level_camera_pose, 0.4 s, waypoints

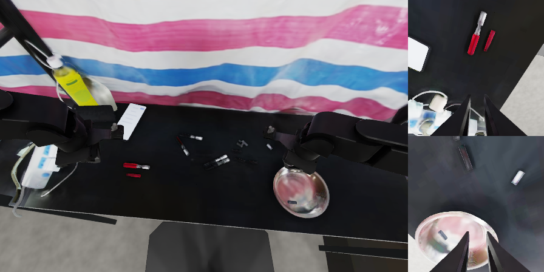R 240 480 186, 0 100 0, 51 0 86, 21. L -281 435 186, 0 100 0, 24 0 -97, 17. Base. Camera 556, 0 87 50, 100 0 0
R560620296500600500551500586021 L430609296500600500524500403017 B500500500

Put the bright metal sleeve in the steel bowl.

R557626317501600501584498554022
